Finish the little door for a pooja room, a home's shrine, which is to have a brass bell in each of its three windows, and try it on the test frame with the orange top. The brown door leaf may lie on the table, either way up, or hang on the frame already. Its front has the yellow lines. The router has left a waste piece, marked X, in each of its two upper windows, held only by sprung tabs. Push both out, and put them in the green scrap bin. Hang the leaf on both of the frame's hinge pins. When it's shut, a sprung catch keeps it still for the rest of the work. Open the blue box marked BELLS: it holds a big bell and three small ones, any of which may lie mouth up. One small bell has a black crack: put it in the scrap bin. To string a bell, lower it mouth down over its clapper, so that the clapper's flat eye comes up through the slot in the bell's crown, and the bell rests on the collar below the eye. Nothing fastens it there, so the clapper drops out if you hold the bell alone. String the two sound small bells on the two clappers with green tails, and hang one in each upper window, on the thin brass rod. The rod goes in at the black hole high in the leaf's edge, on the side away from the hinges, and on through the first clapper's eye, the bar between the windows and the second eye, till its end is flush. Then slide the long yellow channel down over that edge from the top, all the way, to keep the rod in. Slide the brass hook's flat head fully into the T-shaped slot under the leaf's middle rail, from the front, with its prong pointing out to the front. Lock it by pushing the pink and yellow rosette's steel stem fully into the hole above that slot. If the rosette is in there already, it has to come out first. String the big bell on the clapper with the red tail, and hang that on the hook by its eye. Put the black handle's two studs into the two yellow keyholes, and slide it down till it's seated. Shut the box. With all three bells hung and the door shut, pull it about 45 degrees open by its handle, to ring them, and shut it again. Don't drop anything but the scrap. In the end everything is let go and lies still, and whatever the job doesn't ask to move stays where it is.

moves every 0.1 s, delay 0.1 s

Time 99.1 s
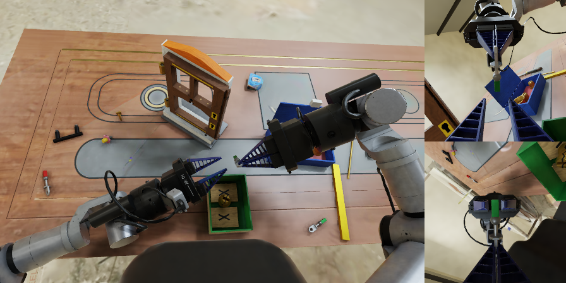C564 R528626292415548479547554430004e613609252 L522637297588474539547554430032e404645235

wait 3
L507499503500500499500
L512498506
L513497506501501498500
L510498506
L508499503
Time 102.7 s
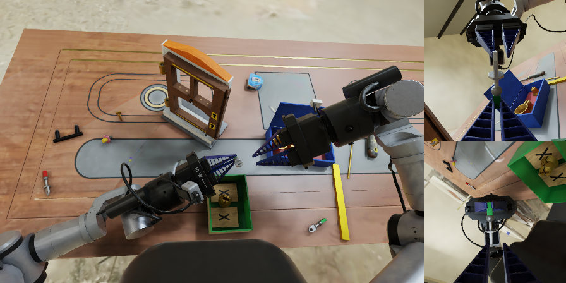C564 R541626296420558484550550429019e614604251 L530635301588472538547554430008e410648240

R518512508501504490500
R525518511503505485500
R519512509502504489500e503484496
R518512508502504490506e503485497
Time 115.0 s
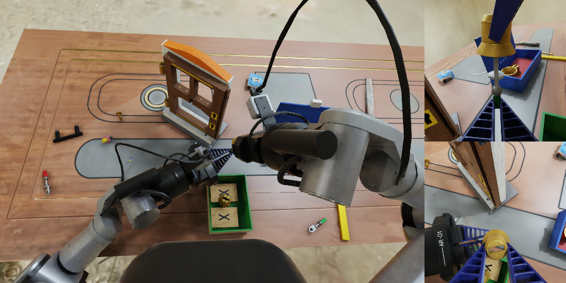C564 R532633310472581551593510535027e609589257 L531653313586509551550515414009e426660230

R499514500
R499512499
R499510500
R499510499
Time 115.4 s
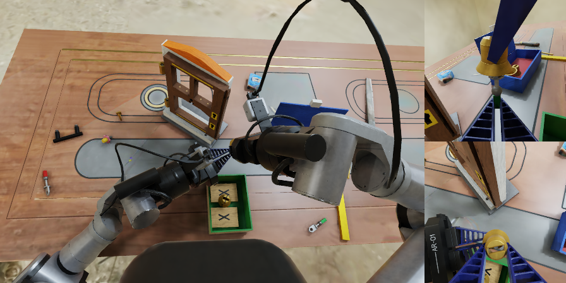C564 R531638311472581551593510535027e609592258 L531653313586509551550515414009e426660230

R499509500
R499510500
R499510500
R500507499
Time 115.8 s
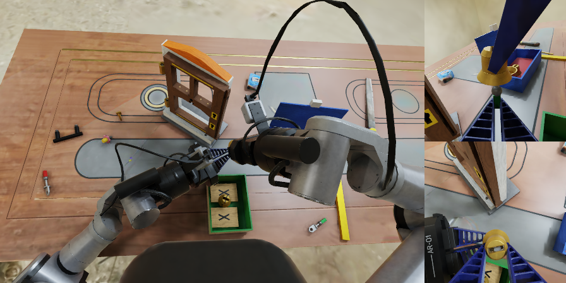C564 R531640312472581551593510535027e609593258 L530653313585509551550515414009e426660230

R500505499
R500503499
R500503499
R500503499
R501503499
R501503499
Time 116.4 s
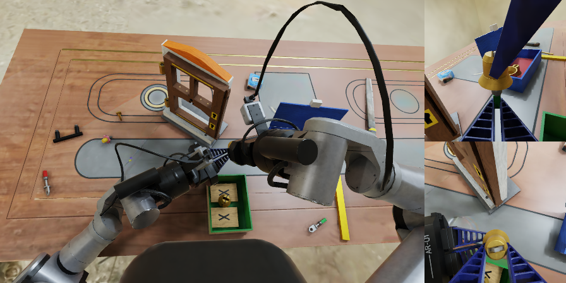C564 R531641311472582551593510535027e609593258 L531653313586509551550515414009e426660230

R500501500
hold
R500504500
R500508501
R500508500
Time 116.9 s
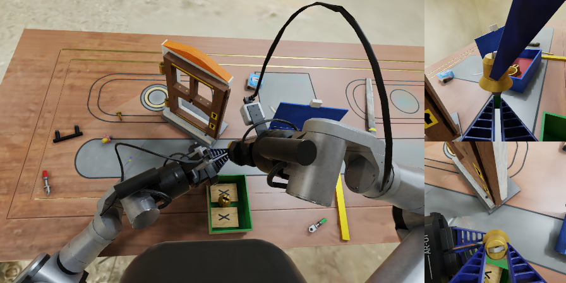C564 R531642312472581551593510535027e609594258 L531653313586509551550515414009e426660230

R499508499498501500490
R499508500
R500507501
R500505500499501499516
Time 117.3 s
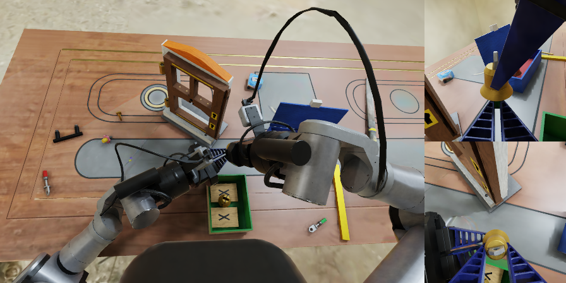C564 R530645312473582550594510534027e609595259 L531653313586509551550515414009e426660230

R500503500499501499516
R501501501500500500513
R502501501
hold
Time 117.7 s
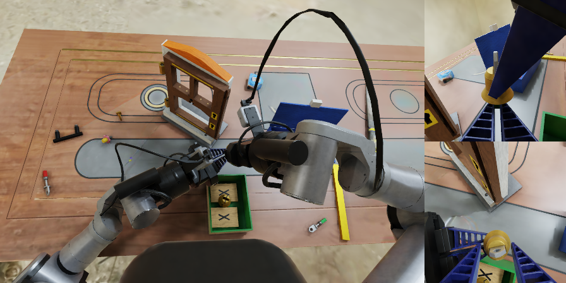C564 R530645312473582550594510533041e608595259 L531653313586509551550515414009e426660230

hold
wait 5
R505487492 L485487508499494498492
R509473483 L469474517498487496492
R519478490501502499500 L466471519499485495492
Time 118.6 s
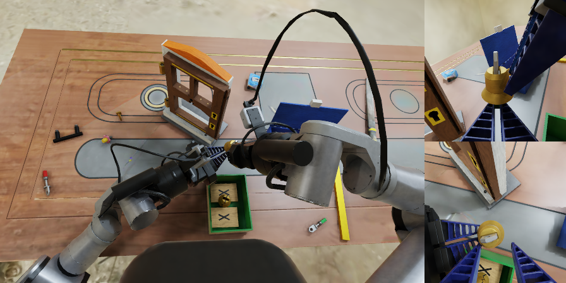C564 R532643309473583549594511533041e610593257 L527650315583508556555513417009e427661229

R528493497502505499500 L471476516499487496492
R529502498501506499500 L475481514499489497492e505502496
R530505499501506499500 L476481516499490497492e503500501
R532507501501506500500 L477482517499490497492
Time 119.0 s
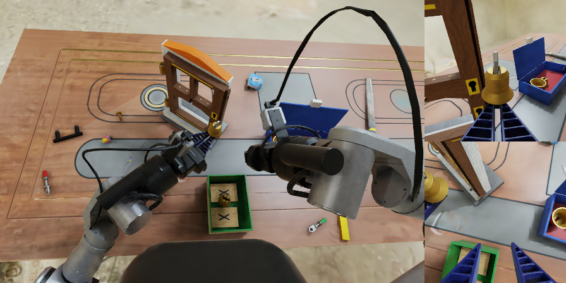C564 R544640307479582553596508526041e616587246 L514639323570505571570507429009e432664224

R535508501501507499500 L477481518499489496492
R521505500500504499500 L486489510499493498492e498498506
R520505501500504500495 L489494515499493499492e496497511
R528506502501506500495 L489493523499491499492
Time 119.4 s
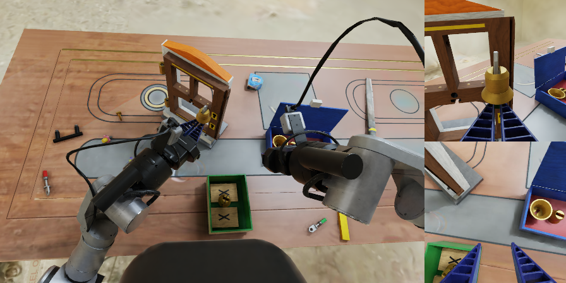C564 R554643308483582554598507520040e620581237 L508634328562503578578503438009e435664226

R537508502501507499500 L488492528499489497492
R521505500500504499500 L492496517499493498492
R523508499499505499500 L497500505e485495509
R530510501500506499500 L498501501e476493510
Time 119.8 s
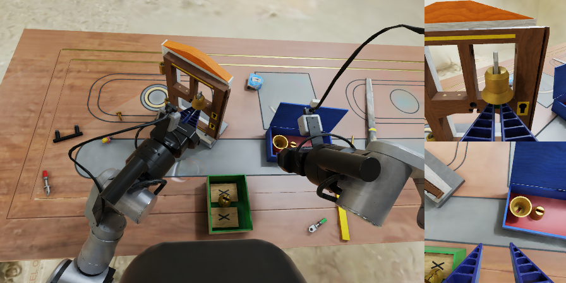C564 R565645309487581557599507513037e620573227 L505632336553503585585500447009e440664229

R538512501500507498500
R523508499500504500500e494482489
R524508500500505500495e493483491
R530508502501506499495 Le488496505
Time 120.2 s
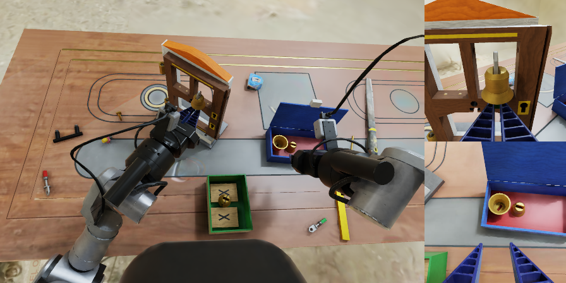C564 R576648309492581558600506506036e618566221 L504632336553503585585500447009e434662231

R536509502501507498500 Le486495506
R523508499499505499500
R523508500500505500500
R530510501501507500500
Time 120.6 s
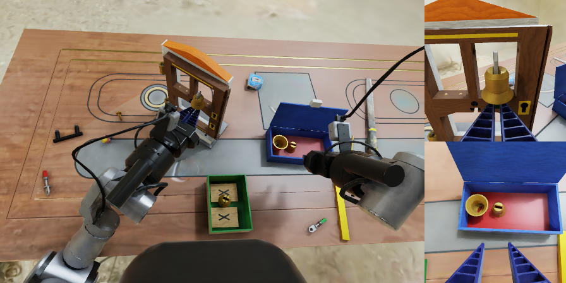C564 R588651310497580560600504499033e616561218 L504632336553503585585500447009e431661233

R538513500500508499500 Le492497503
R523508499499505500500 Le491496504
R524508500500505499495
R530510501501506499495
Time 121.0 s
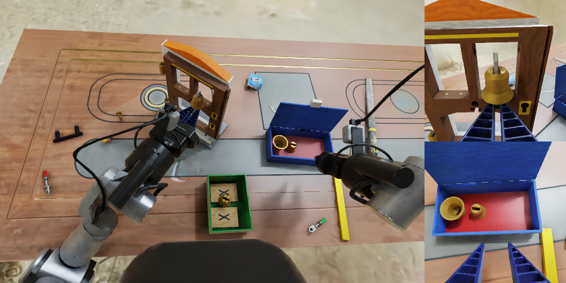C564 R598654310503580561600503491032e616560218 L504632336553503585585500447009e429660234

R537513499500507499500
R523508499500505500500
R523509500500505500500
R530512501501506499500 Le494497503
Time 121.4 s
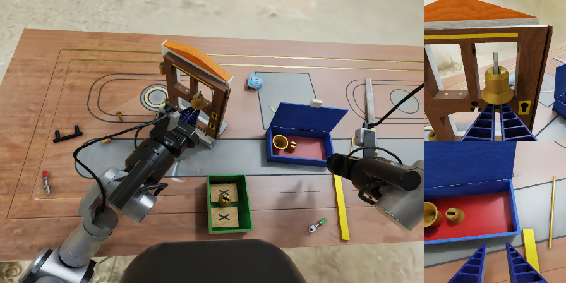C564 R609658311508579561599503484028e616561218 L504632336553503585585500447009e429660234

R537515500500508499500 Le493497503
R522510499500505500500
R522511500500505500500
R528515500500506500500
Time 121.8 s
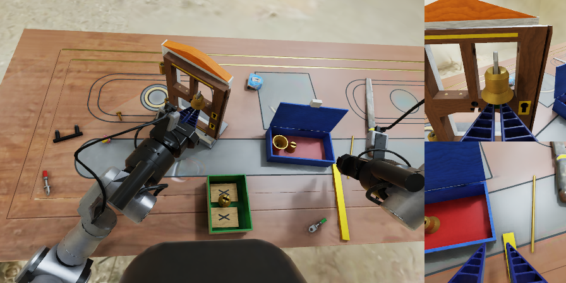C564 R620662311513578561597502477028e617563219 L504632336553503585585500447009e428659235

R532517499500506499500
R521511499500504499500
R517510499500504500500
R517511500500504500500
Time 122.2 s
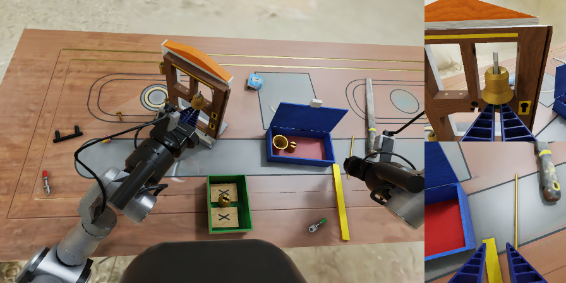C564 R630667312518577561595501470028e619567221 L504632336553503585585500447009e428659235

R516512499500503500500
R512509499500503500500
R511507499 Le495497502
R509506499 Le494497502
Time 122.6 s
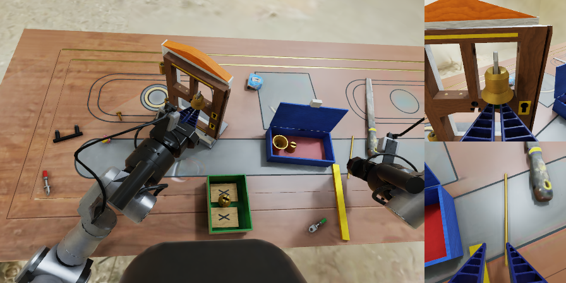C564 R635670312520577560594501467028e620570222 L504632336553503585585500447009e427659235

R508506498500502500500
R507506498
R507506499500502500500
R507505499
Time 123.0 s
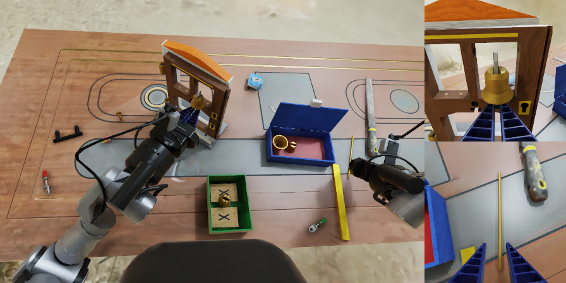C564 R638672312522577560594501465028e620571222 L504632336553503585585500447009e426658236

R505504498
R503502499
R501502499
R501502499
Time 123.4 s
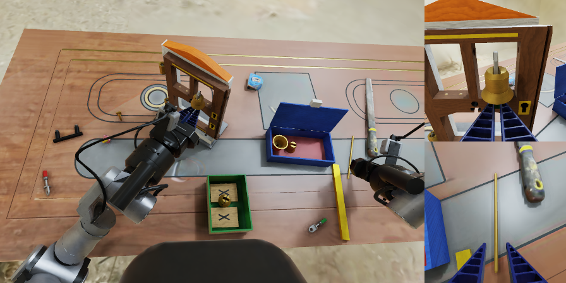C564 R639672312522577560594501465028e621572222 L504632336553503585585500447009e426658236

R501502499
R501502499
R501502499
R501501498
R501501498
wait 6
R500507502
R500513504500501500500
R500514503
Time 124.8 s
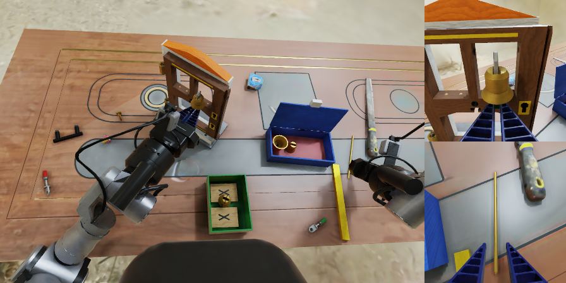C564 R639675312522577560593501464028e621573223 L504632336553503585585500447009e426658236

R501510503
R502507502
R502506502
R502506503
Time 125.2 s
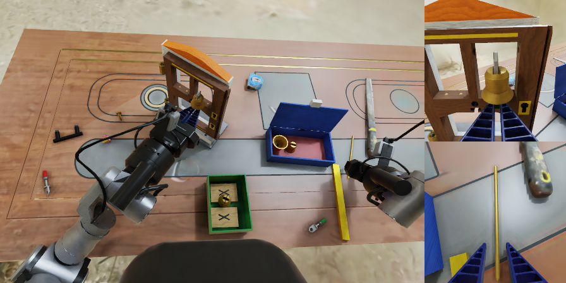C564 R639679313522577560593501464028e622577224 L504632336553503585585500447009e426658236

R502507503
R503506503
R502505502
R502502501500500499472
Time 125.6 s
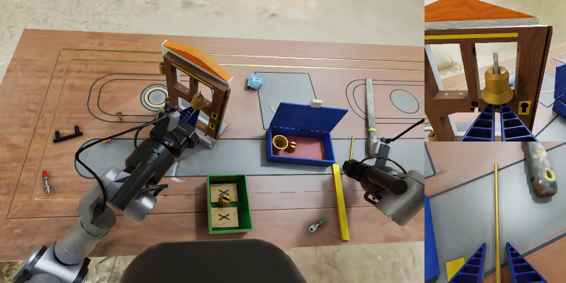C564 R639681314522577560593501464028e623579225 L504632336553503585585500447009e426658236

R501501500500501499472
R501501500500501500486
R499501500500500500495
R499501500500500500495
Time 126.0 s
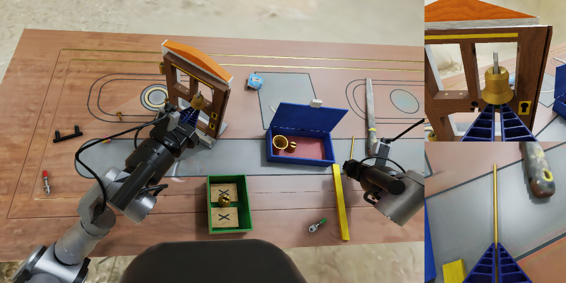C564 R640681314524576560593501463005e623580226 L504632336553503585585500447009e426658236

R499501500499499500495
hold
hold
hold
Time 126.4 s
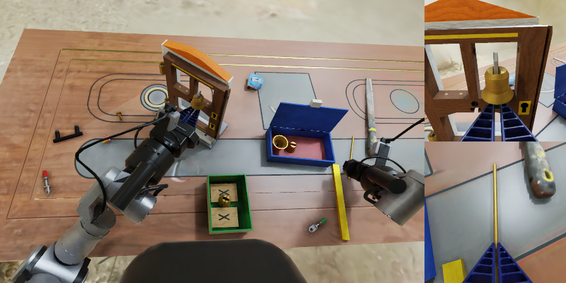C564 R640681314523577560593500464005e623579225 L504632336553503585585500447009e426658236

hold
R498487499
R497473499
R484465491501492499495
R469466483502485500495
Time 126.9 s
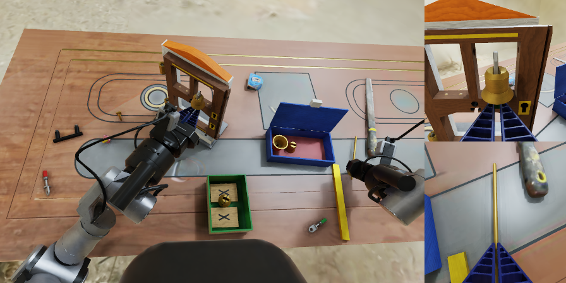C564 R637673312521577560594500467005e620572223 L504632336553503585585500447009e426658236

R462472478500482500495
R462475479499482500495
R459472488501482500495
R458471495501481500495
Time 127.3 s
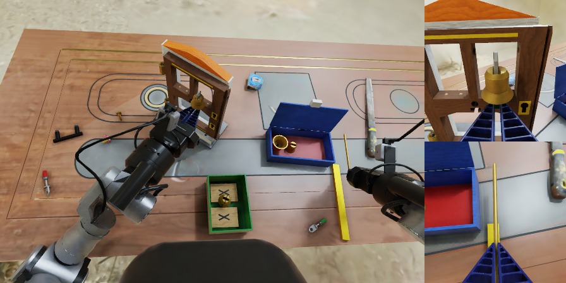C564 R622662304505577564600501492006e611555219 L504632336553503585585500447009e426658236

R456472498500480500495e458459521
R458475498499480498495e462469516
R457474501500481499495
R457472503500481500495
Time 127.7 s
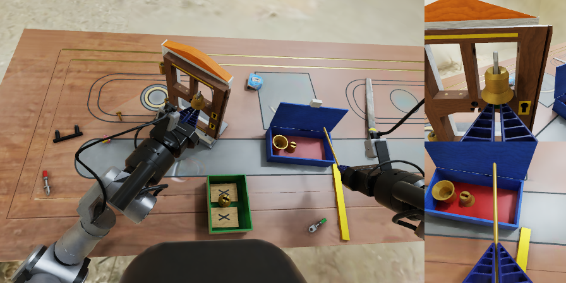C564 R605650304487577563598500519006e595541225 L504632336553503585585500447009e426658236

R456472504500480500495
R457473506500480499495
R458472508501481499495
R458471508501481499495e482492498
